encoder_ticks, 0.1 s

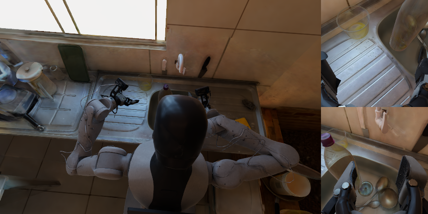R joints 14 -16 -7 -141 0 42 10, 452 -130 244, 89 42 -19, 43 -91 0, 65. L joints 82 -45 -109 -131 21 -13 -65, 427 243 198, 72 -53 -46, -60 -80 -2, 120. Camera -122 36 1106, 47 2 -88, 9 -100 2
2205,1867,1969,444,2050,2525,2158,65,2985,1536,811,561,2284,1904,1305,120

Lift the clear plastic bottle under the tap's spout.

2192,1764,1972,448,2062,2617,2141,65,2985,1536,812,561,2284,1904,1305,120
